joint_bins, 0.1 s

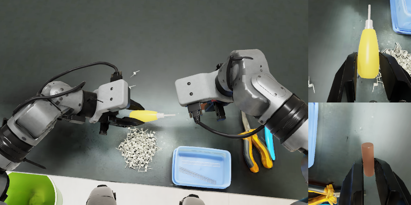R joints -80 -53 70 4 14 32 77, 305 -103 55, -4 20 -98, 96 26 1, 13. L joints -41 53 -35 -10 -34 31 -55, 273 35 48, 6 -83 -56, -100 -9 3, 25. Camera 86 -12 633, 35 3 -94, 9 -100 0

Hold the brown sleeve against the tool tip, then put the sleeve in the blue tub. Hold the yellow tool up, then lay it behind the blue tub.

130 128 121 118 136 152 121 0 128 127 128 129 128 128 129 0
